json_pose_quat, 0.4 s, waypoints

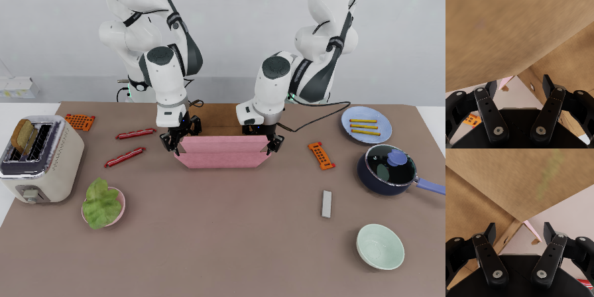R 493 -147 117, 15 12 -98, 64 -77 0, 70. L 487 106 117, -1 1 -100, -59 -81 0, 70. Camera 1052 -32 900, -58 1 -81, 0 100 2
{"right": {"position": [0.493, -0.147, 0.117], "rotation": [0.031, -0.937, -0.337, -0.091], "gripper": 0.070}, "left": {"position": [0.487, 0.106, 0.117], "rotation": [0.003, -0.951, 0.311, 0.004], "gripper": 0.070}}

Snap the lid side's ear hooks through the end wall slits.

{"right": {"position": [0.497, -0.145, 0.083], "rotation": [0.030, -0.934, -0.344, -0.091]}, "left": {"position": [0.489, 0.105, 0.083], "rotation": [0.002, -0.946, 0.324, 0.002]}}
